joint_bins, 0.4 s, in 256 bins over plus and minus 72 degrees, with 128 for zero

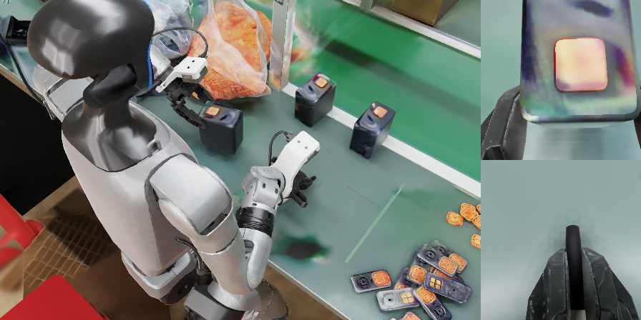R joints -8 -15 26 -12 45 39 -49, 312 -122 26, 78 -12 -62, -12 -99 4, 9. L joints -15 70 -21 -17 -38 28 -48, 253 118 97, 27 -73 -63, -93 -36 1, 56. Camera -194 -421 825, 44 43 -79, 70 -71 0

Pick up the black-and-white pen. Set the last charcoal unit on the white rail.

97 117 128 182 123 116 176 0 116 81 135 112 105 185 211 128
